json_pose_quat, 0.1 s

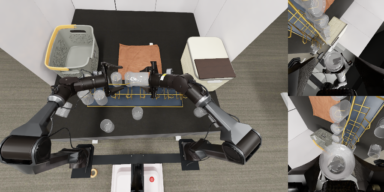R 325 -36 309, 46 62 -64, -81 1 -58, 67. L 333 74 311, 32 -91 -26, 60 -2 80, 97. Camera 0 0 850, 40 -6 -92, -5 -100 4
{"right": {"position": [0.325, -0.036, 0.309], "rotation": [0.426, -0.704, 0.568, 0.015], "gripper": 0.067}, "left": {"position": [0.333, 0.074, 0.311], "rotation": [0.603, 0.710, 0.357, -0.077], "gripper": 0.097}}

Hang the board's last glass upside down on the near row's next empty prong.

{"right": {"position": [0.327, -0.033, 0.315], "rotation": [0.434, -0.698, 0.569, 0.018], "gripper": 0.056}, "left": {"position": [0.333, 0.073, 0.311], "rotation": [0.605, 0.708, 0.356, -0.079], "gripper": 0.098}}
